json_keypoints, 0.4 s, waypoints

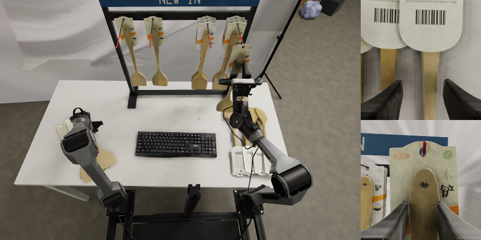R 430 -209 472, 93 -3 37, -4 -100 2, 28. L 342 525 45, 12 28 -95, 61 -78 -15, 44. Camera -146 24 1016, 51 0 -86, 0 -100 0
{"right": {"points": [318.5, -204.6, 427.6, 430.8, -184.9, 471.8, 428.8, -232.4, 472.7]}, "left": {"points": [327.0, 492.0, 159.1, 361.4, 500.3, 40.1, 322.5, 550.3, 49.6]}}

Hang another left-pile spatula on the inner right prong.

{"right": {"points": [328.6, -204.8, 427.7, 440.6, -199.8, 471.6, 439.6, -219.8, 471.8]}, "left": {"points": [326.5, 488.9, 142.6, 361.4, 496.9, 23.8, 323.3, 546.9, 32.9]}}
